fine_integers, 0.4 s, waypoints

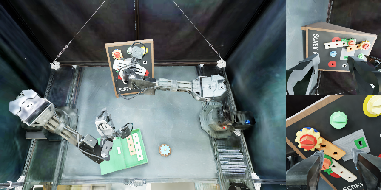R 242 49 288, 87 13 -48, -8 -91 -40, 43. L -10 149 214, 94 1 -34, 33 19 92, 45. Camera -286 -20 962, 44 -1 -90, -1 -100 0
24248,4916,28818,-24321,3889,-13920,4290,-973,14924,21409,12908,15667,9140,4484

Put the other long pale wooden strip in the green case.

24157,4854,28995,-24306,3860,-13904,4315,5205,15631,23025,7468,16121,7909,4596
